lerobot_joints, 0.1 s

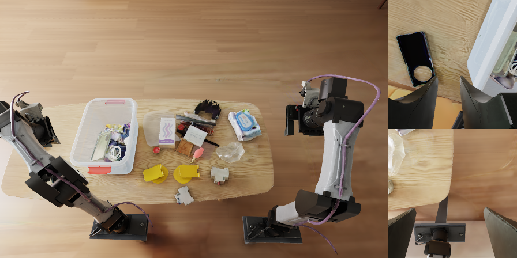R joints -12 86 110 -87 -5 -11, 278 -360 302, 45 -1 -89, -1 -100 0, 87. L joints 50 100 104 -71 16 24, 264 569 221, 45 10 -89, 36 -93 8, 28. Camera -129 11 961, 53 1 -85, 2 -100 0
{"right_j1.pos": -12.2, "right_j2.pos": 86.3, "right_j3.pos": 109.7, "right_j4.pos": -86.8, "right_j5.pos": -5.3, "right_j6.pos": -10.6, "right_grip.pos": 100, "left_j1.pos": 49.9, "left_j2.pos": 99.9, "left_j3.pos": 103.6, "left_j4.pos": -71.3, "left_j5.pos": 16.4, "left_j6.pos": 24.0, "left_grip.pos": 33}

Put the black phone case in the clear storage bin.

{"right_j1.pos": -12.2, "right_j2.pos": 86.3, "right_j3.pos": 109.7, "right_j4.pos": -86.8, "right_j5.pos": -5.3, "right_j6.pos": -10.6, "right_grip.pos": 100, "left_j1.pos": 53.8, "left_j2.pos": 100.2, "left_j3.pos": 97.6, "left_j4.pos": -66.1, "left_j5.pos": 17.1, "left_j6.pos": 27.3, "left_grip.pos": 33}
